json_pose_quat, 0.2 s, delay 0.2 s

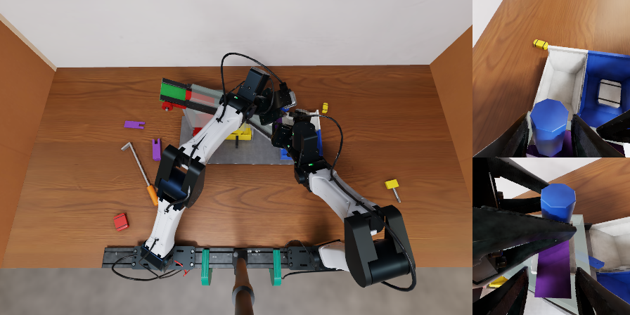R 416 -128 139, 81 26 -52, -1 -89 -46, 41. L 468 -137 157, 24 -73 -64, -97 -21 -13, 37. Camera 49 9 891, 32 1 -95, 0 -100 -1
{"right": {"position": [0.416, -0.128, 0.139], "rotation": [0.210, -0.865, 0.112, -0.441], "gripper": 0.041}, "left": {"position": [0.468, -0.137, 0.157], "rotation": [0.220, 0.686, -0.588, 0.366], "gripper": 0.037}}

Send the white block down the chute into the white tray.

{"right": {"position": [0.413, -0.130, 0.141], "rotation": [0.208, -0.864, 0.114, -0.444], "gripper": 0.042}, "left": {"position": [0.469, -0.138, 0.162], "rotation": [0.223, 0.684, -0.588, 0.369], "gripper": 0.038}}
